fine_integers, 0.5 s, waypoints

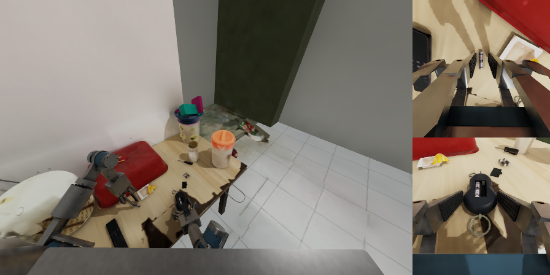R 417 137 19, 73 36 -58, 44 -90 0, 69. L 417 410 24, -4 -14 -99, 95 -33 1, 25. Base. Camera 49 1 777, 79 0 -61, 1 -100 0
41675,13671,1895,-25460,-5929,-13195,6910,41737,41008,2356,24821,17698,-1689,2503,0,0,0

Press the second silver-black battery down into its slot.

41681,13656,1896,-25462,-5928,-13197,2770,41752,41005,1844,24780,17753,-1689,2403,-3,0,1
